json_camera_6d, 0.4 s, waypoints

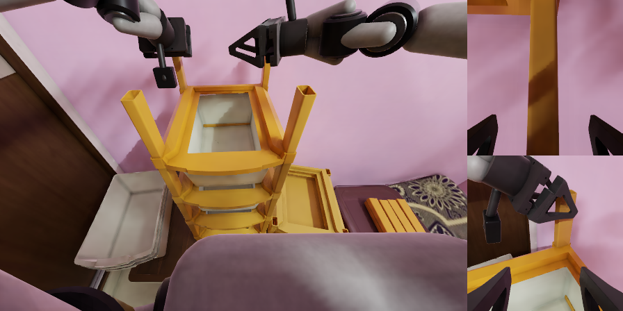R 10 -235 354, -92 -11 37, 34 -68 65, 52. L -158 -276 444, -3 -17 98, -100 4 -2, 66. Base. Camera 721, -1 -69 -72
{"right": {"position": [0.010, -0.235, 0.354], "rotation": [-0.181, -0.723, -0.667, 0.342, -0.682, 0.646], "gripper": 0.052}, "left": {"position": [-0.158, -0.276, 0.444], "rotation": [0.036, 0.984, 0.173, -0.999, 0.040, -0.021], "gripper": 0.066}, "base": [0.000, 0.000, 0.000]}

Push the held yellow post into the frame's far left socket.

{"right": {"position": [0.010, -0.235, 0.354], "rotation": [-0.181, -0.723, -0.667, 0.342, -0.682, 0.646], "gripper": 0.052}, "left": {"position": [-0.158, -0.283, 0.360], "rotation": [0.041, 0.979, 0.201, -0.999, 0.048, -0.027], "gripper": 0.072}, "base": [0.000, 0.000, 0.000]}
